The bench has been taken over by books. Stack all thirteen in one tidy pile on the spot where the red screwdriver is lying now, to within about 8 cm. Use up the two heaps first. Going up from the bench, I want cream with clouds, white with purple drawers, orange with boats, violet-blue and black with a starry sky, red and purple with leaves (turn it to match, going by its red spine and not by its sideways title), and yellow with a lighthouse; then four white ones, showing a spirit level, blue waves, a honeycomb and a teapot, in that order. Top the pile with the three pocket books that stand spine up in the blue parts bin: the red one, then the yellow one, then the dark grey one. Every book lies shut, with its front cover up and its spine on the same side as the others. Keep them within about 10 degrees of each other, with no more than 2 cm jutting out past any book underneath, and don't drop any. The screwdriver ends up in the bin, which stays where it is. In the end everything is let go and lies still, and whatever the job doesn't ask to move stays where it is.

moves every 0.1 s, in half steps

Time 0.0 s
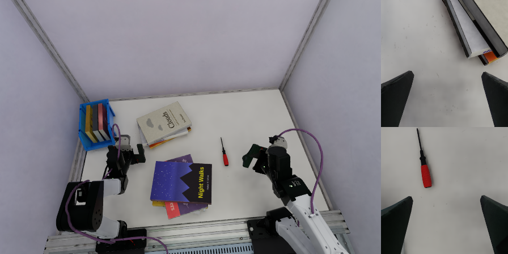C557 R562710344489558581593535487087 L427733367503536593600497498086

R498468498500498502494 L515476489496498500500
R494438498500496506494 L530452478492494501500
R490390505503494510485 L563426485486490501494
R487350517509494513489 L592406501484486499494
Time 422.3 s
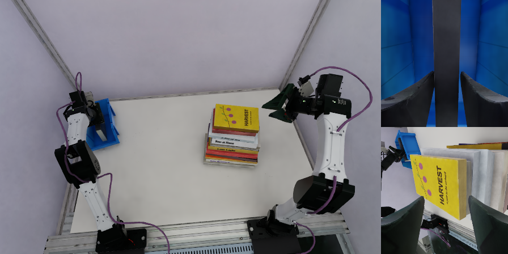C557 R570663374442554561561579488057 L378725403480579559595501531031

L491480511508500505469
L493484508506500502469
L498486506504502502476
L498486506504502502476
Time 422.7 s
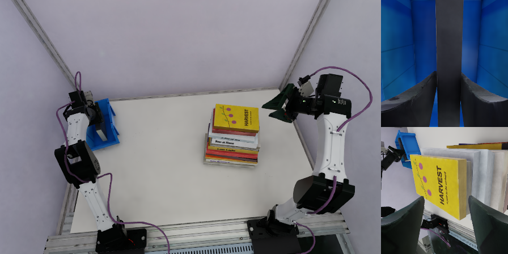C557 R570663374442554561561579488057 L377725404479578559595502531025

L498486506504502500476
L498486506
L500488506
L502464504506500500490
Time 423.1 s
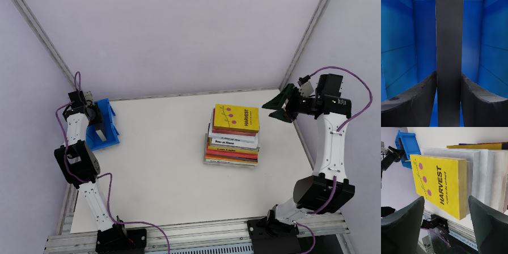C557 R570663374442554561561579488057 L376725404479578559595502531025

L504440504508500501490
L506398496510500503490
L509358491514500503490
L514330479516500503490
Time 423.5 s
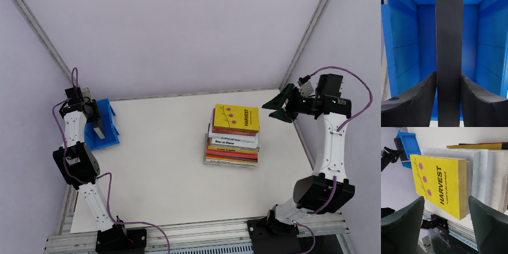C557 R570663374442554561561579488057 L377715403478576561595502531025

L518320467516500503490
L524332448512500503490
L529354432506500500490
L536382412500502498490
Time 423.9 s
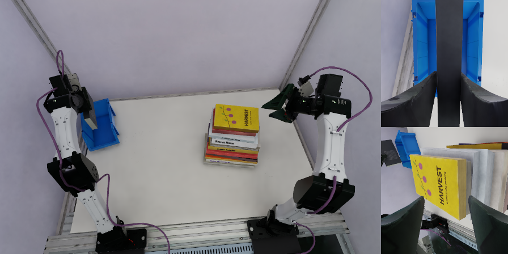C557 R570664374442554560561579488057 L379688397476569569595503531025

L539398399498502498490
L530436424
L519470453
L511510483492502495490
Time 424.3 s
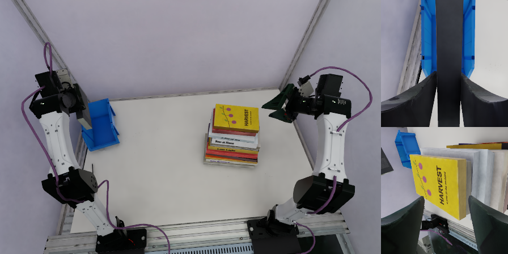C557 R570664374442554560561579488057 L382672386474565571595503531025

L506540500488502493490
L504544504488502493490
L503540508490502493490
L501532508492500495490
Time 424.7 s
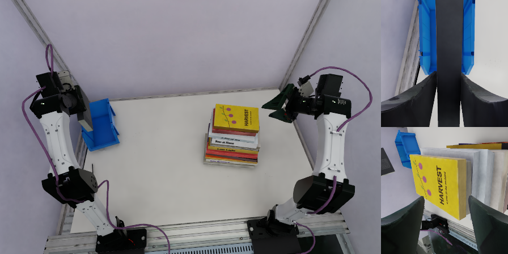C557 R570664374442554560561579488057 L383675386476568569595502530025

L499524508
L500510504
hold
L502492500
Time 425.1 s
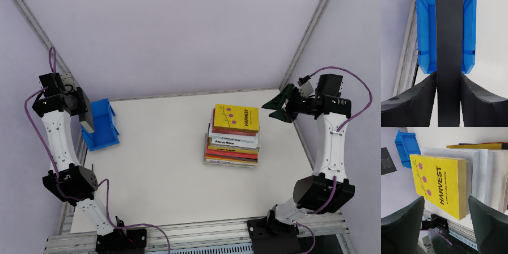C557 R570664374442554560561579488057 L383678386477570567595502530025

L500492500
L500492500
L498492500
L500492500
L500492500
L500492500
L498492500
L498494500
R514498499 L528486496504510506490
R530496496 L559478492505522512490
R528496496 L557478490505522512490
R532494494 L573460489511530519490
R527492490 L577446492514534523490
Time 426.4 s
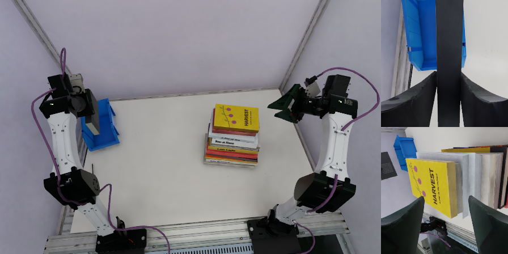C557 R576664374444554562561578487057 L392678384482570569598505521025

R521490489498494502500 L567452493514532523490
R523490488498494502500 L575452493514534523490
R527492486498494502500 L577456496514534525490
R525492486498494502500 L567466495512530523490
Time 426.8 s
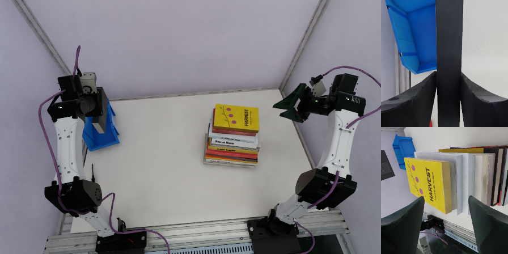C557 R581663374443554562562578488057 L404673383488566574599512505025

R513494487498494504500 L573464493512532525490
R499494488498494504500 L575460493514532525490
R491494489498496504500 L567460495514530525490
R488492493498496504500 L571458493516530525490
